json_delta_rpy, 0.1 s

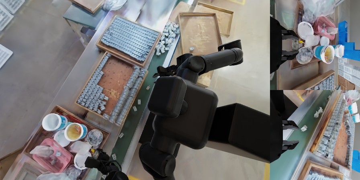R 139 -282 57, 53 37 -76, 53 -85 -4, 45. L 306 409 136, 66 -1 -75, 0 -100 1, 45. Camera 136 148 1101, 11 -25 -96, -91 -40 0

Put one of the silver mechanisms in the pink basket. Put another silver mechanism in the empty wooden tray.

{"right": {"position": {"x": 1.8, "y": 5.6, "z": -1.2}, "rotation": {"roll": -0.4, "pitch": -0.2, "yaw": 7.2}, "grip": 0.43}, "left": {"position": {"x": 20.6, "y": 24.2, "z": 6.0}, "rotation": {"roll": -0.3, "pitch": 0.8, "yaw": 2.2}, "grip": 0.00}}
